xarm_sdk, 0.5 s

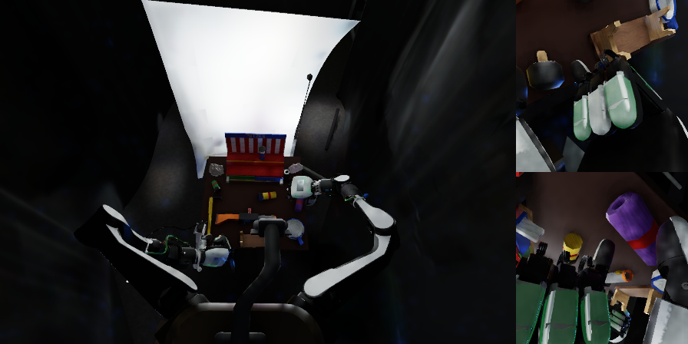R 441 -215 36, -48 15 -87, -28 -96 -1, 49, tips 45 108 70, 47 35 76, 21 76 6, 35 74 -11, 48 72 -25. L 257 137 41, 53 7 -84, -21 -95 -21, 50, tips 30 -108 74, 31 -32 78, 20 -73 13, 36 -71 1, 49 -73 -16. Camera -101 -20 1123, 54 0 -84, 0 -100 1
right.set_servo_cartesian([441.3, -214.9, 36.1, -179.6, 29.8, -16.1])
right.set_gripper_position(446)
right.move_thumb(44.9, 107.5, 69.9)
right.move_index(47.2, 34.6, 75.6)
right.move_middle(21.5, 76.0, 5.6)
right.move_ring(34.6, 73.5, -10.5)
right.move_little(48.1, 72.5, -25.0)
left.set_servo_cartesian([257.3, 136.5, 40.6, -165.9, -29.5, -19.8])
left.set_gripper_position(442)
left.move_thumb(30.5, -107.7, 74.4)
left.move_index(31.1, -31.6, 77.7)
left.move_middle(19.9, -73.0, 13.4)
left.move_ring(35.8, -71.5, 1.3)
left.move_little(48.9, -72.9, -15.8)

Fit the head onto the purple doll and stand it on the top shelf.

right.set_servo_cartesian([439.8, -215.0, 19.5, -180.1, 29.8, -16.4])
right.set_gripper_position(398)
right.move_thumb(44.8, 107.9, 69.9)
right.move_index(47.2, 34.3, 75.7)
left.set_servo_cartesian([256.1, 134.9, 22.1, -166.3, -29.0, -19.7])
left.set_gripper_position(457)
left.move_thumb(30.5, -107.2, 74.3)
left.move_index(31.1, -31.9, 77.7)
